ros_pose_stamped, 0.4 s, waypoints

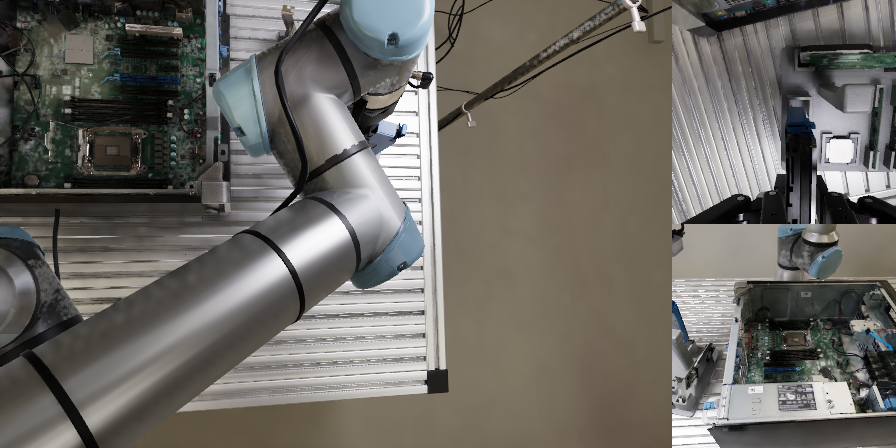R 378 340 191, 17 -3 -98, 23 97 1, 24. Camera 197 149 867, 20 7 -98, 98 -3 20
pose: {position: {x: 0.3776, y: 0.3396, z: 0.1911}, orientation: {x: 0.117, y: 0.989, z: -0.005, w: 0.089}}
gripper: {position: 0.0245}

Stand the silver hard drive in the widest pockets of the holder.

pose: {position: {x: 0.3778, y: 0.3410, z: 0.1866}, orientation: {x: 0.118, y: 0.989, z: 0.016, w: 0.083}}
gripper: {position: 0.0002}
